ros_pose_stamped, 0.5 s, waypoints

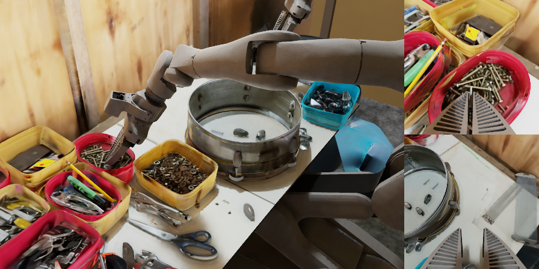R 535 -263 216, 30 26 -92, 64 -77 0, 41. L 753 334 57, 44 33 -83, 60 -80 0, 5. Camera 49 1015 881, 40 -68 -61, -86 -51 0
right_pose: {position: {x: 0.5350, y: -0.2629, z: 0.2162}, orientation: {x: -0.920, y: -0.333, z: -0.191, w: 0.072}}
right_gripper: {position: 0.0409}
left_pose: {position: {x: 0.7535, y: 0.3344, z: 0.0573}, orientation: {x: -0.909, y: -0.302, z: -0.274, w: 0.091}}
left_gripper: {position: 0.0053}

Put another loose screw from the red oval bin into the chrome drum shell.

right_pose: {position: {x: 0.5352, y: -0.2632, z: 0.2163}, orientation: {x: -0.921, y: -0.333, z: -0.191, w: 0.071}}
right_gripper: {position: 0.0418}
left_pose: {position: {x: 0.7464, y: 0.3291, z: 0.1038}, orientation: {x: -0.909, y: -0.300, z: -0.276, w: 0.090}}
left_gripper: {position: 0.0004}
